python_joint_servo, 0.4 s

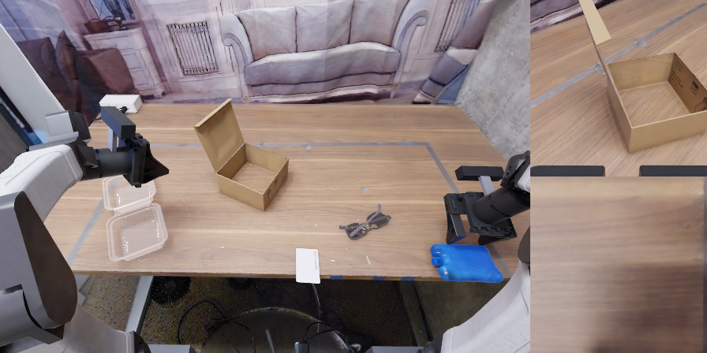R joints -36 105 72 -44 -9 -33, 283 -453 32, 28 0 -96, -3 -100 -1, 74. L joints 22 90 69 -29 57 44, 390 271 165, 63 -65 -42, -71 -70 1, 0. Camera -62 24 622, 69 1 -72, 1 -100 -1
right.servo_j([-0.633, 1.835, 1.265, -0.768, -0.165, -0.582])
right.gripper.move(0.074)
left.servo_j([0.380, 1.579, 1.198, -0.501, 0.992, 0.774])
left.gripper.move(0.000)

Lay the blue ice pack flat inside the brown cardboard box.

right.servo_j([-0.641, 1.817, 1.243, -0.770, -0.169, -0.590])
